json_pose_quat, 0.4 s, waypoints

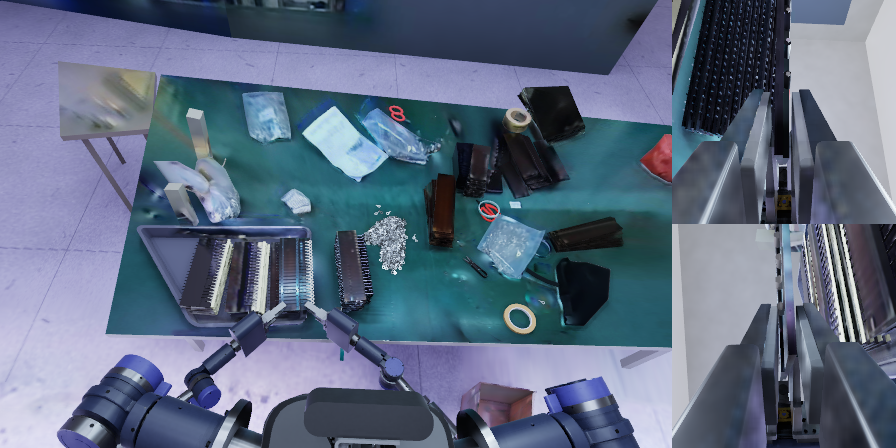R 396 123 145, 58 82 -5, -8 -1 -100, 8. L 389 207 147, 73 -68 -6, 7 -1 100, 9. Camera -99 46 1339, 56 1 -83, 4 -100 2
{"right": {"position": [0.396, 0.123, 0.145], "rotation": [0.661, -0.686, 0.239, -0.189], "gripper": 0.008}, "left": {"position": [0.389, 0.207, 0.147], "rotation": [0.636, 0.660, 0.303, 0.261], "gripper": 0.009}}

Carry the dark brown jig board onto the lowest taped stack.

{"right": {"position": [0.399, 0.143, 0.134], "rotation": [0.656, -0.690, 0.247, -0.181], "gripper": 0.002}, "left": {"position": [0.391, 0.226, 0.137], "rotation": [0.631, 0.664, 0.312, 0.251], "gripper": 0.002}}
